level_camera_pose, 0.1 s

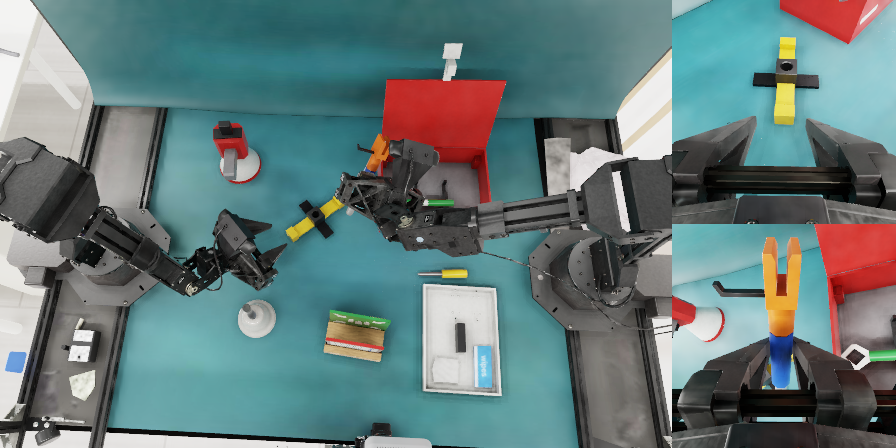R 56 826 388, -27 63 73, 91 42 -3, 18. L -124 932 309, 67 51 55, 64 0 -77, 43. Camera 988, 0 94 34, 100 0 0
R514706347473563573591542497018 L469733327567551555564500423043

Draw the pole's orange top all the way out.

R502703345459542581590531530003 L469733327567551555563500423044
